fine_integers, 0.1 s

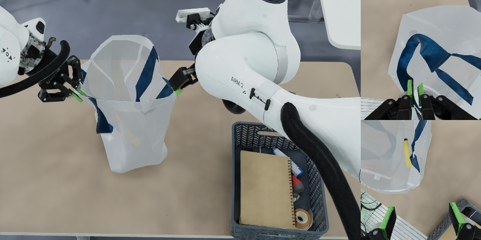R 508 -48 299, 19 36 -91, 55 -81 -20, 80. L 535 230 228, 9 -43 -90, 66 -65 38, 7. Camera -97 -26 1045, 56 0 -83, 0 -100 0
50773,-4757,29947,-27027,-7790,-4098,7963,53548,23036,22776,25061,9755,-968,725

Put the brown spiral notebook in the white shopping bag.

49778,-6178,29464,-26812,-8601,-3947,7999,53533,23041,22795,25050,9757,-974,0
